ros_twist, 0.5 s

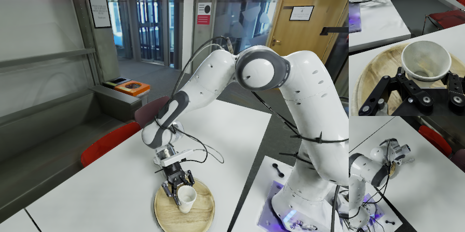R 338 240 82, -78 29 -55, 34 94 1, 64. Camera 131 587 717, 53 -67 -52, -79 -62 1

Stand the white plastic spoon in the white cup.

twist: {linear: {x: 0.001, y: -0.001, z: 0.000}, angular: {x: 0.00, y: 0.00, z: -0.01}}
gripper: {position: 0.087}
